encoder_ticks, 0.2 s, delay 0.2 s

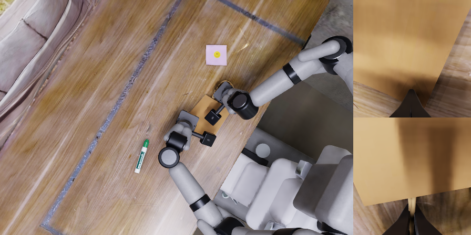R joints -54 35 -80 -102 6 71 -43, 379 -141 15, -3 -15 -99, 98 -21 1, 3. L joints -25 17 -28 -81 -63 -60 -68, 468 9 19, 2 -32 -95, -8 94 -32, 0. Camera 435 149 1375, 6 -10 -99, -87 -50 0
1438,2443,1141,891,2120,2860,1555,3,1763,2240,1727,1124,1332,1363,1271,0

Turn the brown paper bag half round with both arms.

1411,2446,1118,896,2117,2827,1543,0,1763,2250,1723,1111,1353,1367,1258,0
